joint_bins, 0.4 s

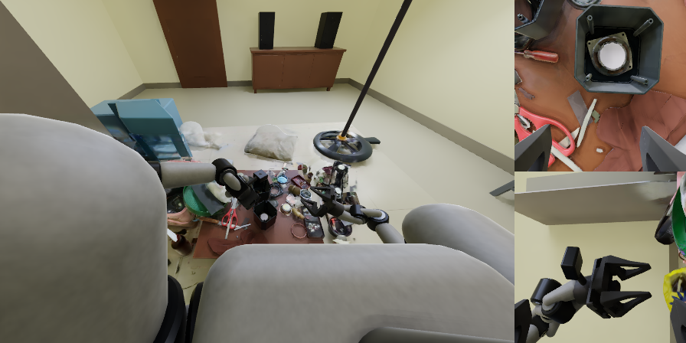R joints 21 41 9 -103 102 67 -39, 408 -145 246, 44 88 20, -1 22 -98, 84. L joints -53 52 -79 -115 65 45 11, 400 88 223, 22 -29 -93, -78 -63 0, 52. Torso joints 186. Base. Camera 65 62 737, 70 0 -72, 0 -100 0

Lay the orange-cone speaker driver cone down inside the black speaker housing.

128 128 128 128 128 128 128 241 127 128 128 128 128 128 128 151 128 124 128 128
